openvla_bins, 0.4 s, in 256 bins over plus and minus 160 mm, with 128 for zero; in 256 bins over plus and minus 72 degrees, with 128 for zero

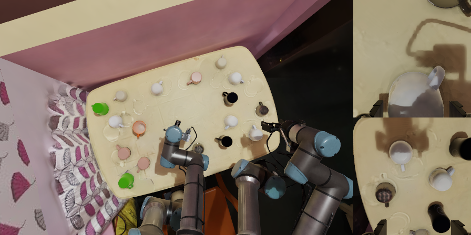R 456 22 897, -11 -22 97, -99 10 -9, 88. L -15 89 1132, -1 5 100, -37 93 -5, 88. Camera 1162, 1 -5 -100

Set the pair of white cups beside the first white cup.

142 156 199 114 132 143 255 84 118 78 128 128 128 255
